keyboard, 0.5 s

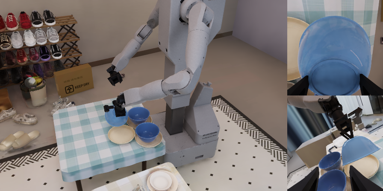R -203 1063 1716, 26 -3 -97, -86 44 -25, 44. L -181 1127 1453, -25 82 51, -23 -56 79, 71. Base. Camera 1343, 0 56 83, 100 0 0

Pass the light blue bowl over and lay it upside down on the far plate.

R> a1 f4 w22 L> d14 f21 s18 k18 e5 l8 x40
